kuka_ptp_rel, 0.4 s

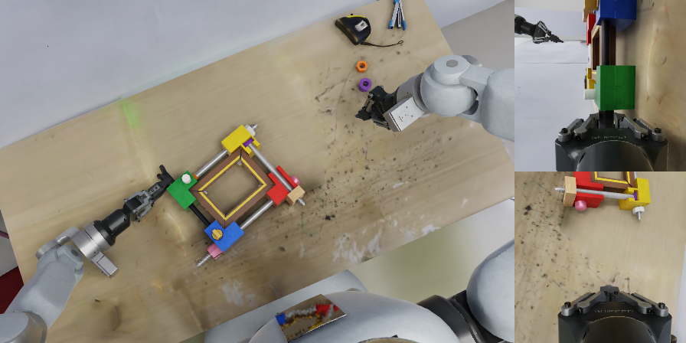R joints -7 10 -62 109 0 -9 -39, 392 -317 139, 28 27 -92, 92 19 34, 0. L joints 25 -50 83 -45 48 -24 -66, 451 134 42, 30 -94 -18, -6 17 -98, 24. Camera 145 41 1239, 20 -9 -98, -42 -91 0

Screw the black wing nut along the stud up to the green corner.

L: PTP_REL {A1 0.04, A2 -0.07, A3 -0.07, A4 0.31, A5 -0.02, A6 -0.56, A7 0.15}
L: GRIP(36.6)
